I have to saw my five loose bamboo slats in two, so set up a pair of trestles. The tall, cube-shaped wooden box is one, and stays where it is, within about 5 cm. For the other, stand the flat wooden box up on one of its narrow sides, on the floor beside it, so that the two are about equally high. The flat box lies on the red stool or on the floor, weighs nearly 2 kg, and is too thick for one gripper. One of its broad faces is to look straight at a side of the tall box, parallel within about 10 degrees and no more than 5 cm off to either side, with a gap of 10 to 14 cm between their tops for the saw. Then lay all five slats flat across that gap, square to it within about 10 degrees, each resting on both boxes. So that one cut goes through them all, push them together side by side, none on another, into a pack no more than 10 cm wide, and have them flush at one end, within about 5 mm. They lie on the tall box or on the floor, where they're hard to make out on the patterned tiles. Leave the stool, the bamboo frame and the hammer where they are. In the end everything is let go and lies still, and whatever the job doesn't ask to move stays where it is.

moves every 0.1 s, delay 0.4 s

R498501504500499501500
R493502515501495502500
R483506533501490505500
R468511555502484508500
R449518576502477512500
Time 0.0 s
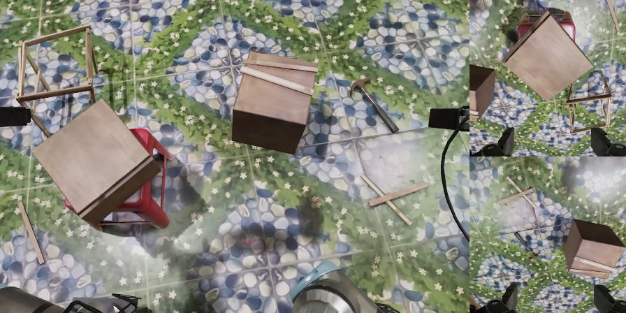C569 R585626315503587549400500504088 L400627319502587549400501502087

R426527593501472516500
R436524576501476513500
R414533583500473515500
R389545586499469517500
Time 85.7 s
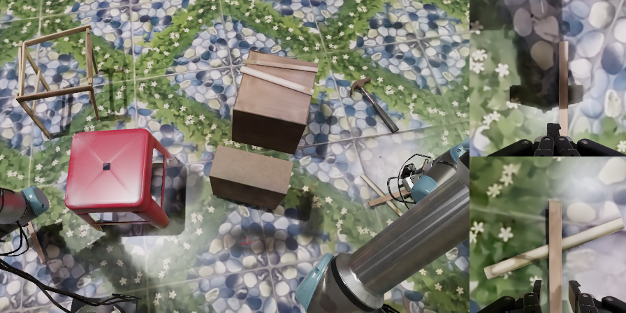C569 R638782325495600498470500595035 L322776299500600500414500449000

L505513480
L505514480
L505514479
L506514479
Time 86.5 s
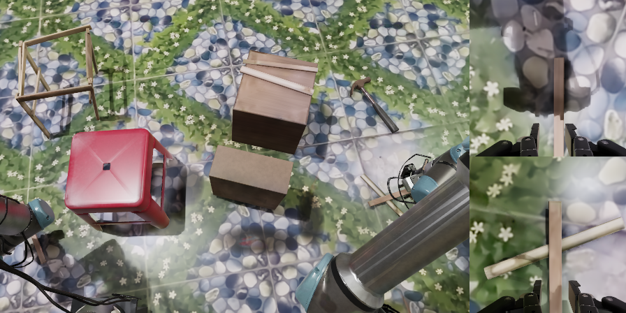C569 R638782325495600498470500595035 L324781291500600500414500449033

L504509486
L504509486
L503507488
L502508491
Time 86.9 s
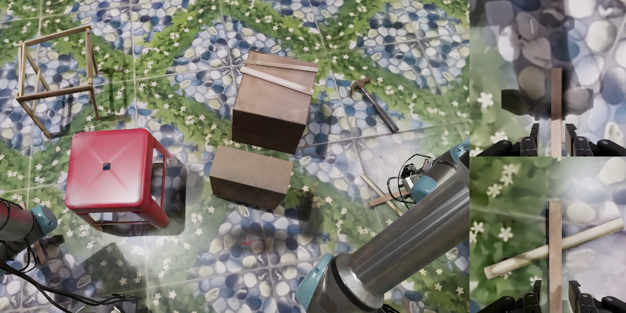C569 R638782325495600498470500595035 L325784287500600500414500449033

L502509494
L501509497
L501509498
L500509499
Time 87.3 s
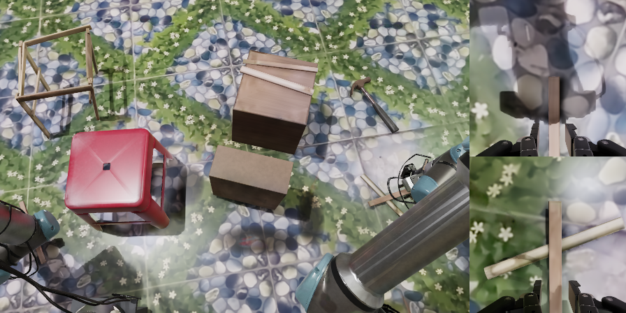C569 R638782325495600498470500595035 L326786284499600500414500449033

L500508500
L500508500
L500507500
L500506500
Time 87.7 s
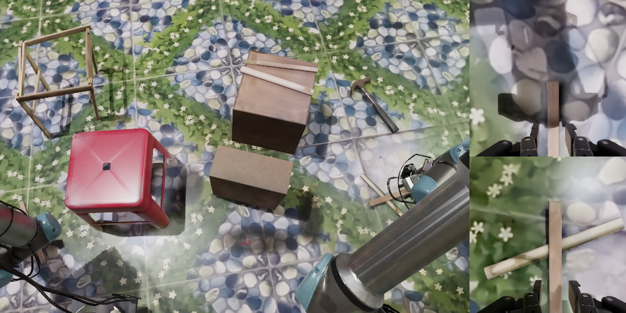C569 R638782325495600498470500595035 L326788283500600500414500449033

L500506500
L500505500
L500504500
L500504500
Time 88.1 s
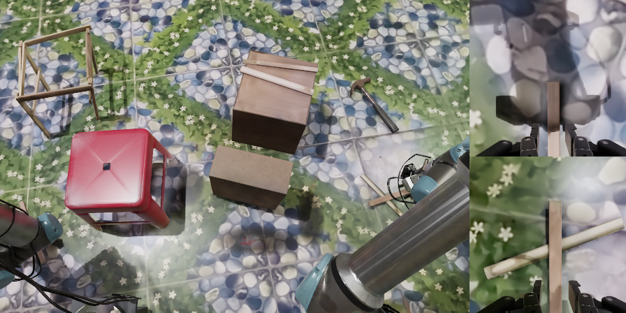C569 R638782325495600498470500595035 L326790283500600500414500449033

L500504500
L500504500
L500504500
L500504500
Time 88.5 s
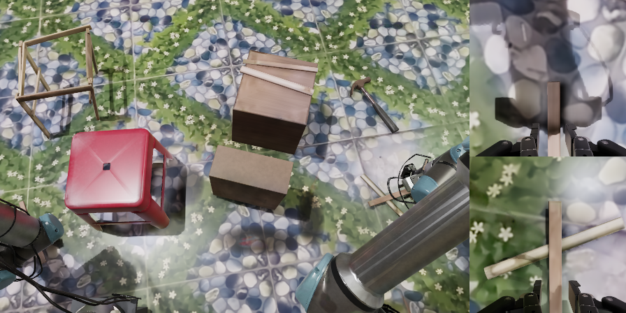C569 R638782325495600498470500595035 L326792283500600500414500449033

L500504500
L500504500
L500504500
L500503500
